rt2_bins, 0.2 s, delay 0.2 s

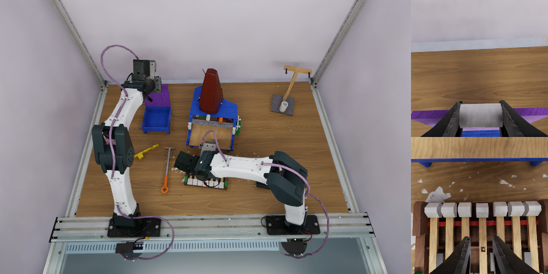R 231 21 84, 52 -7 -85, -14 -99 -1, 19. L 578 254 188, 74 -3 -67, -3 -100 1, 30. Camera -146 26 968, 50 0 -87, -1 -100 -1

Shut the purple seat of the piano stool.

0 128 128 128 128 128 128 205 109 128 128 129 130 129 182
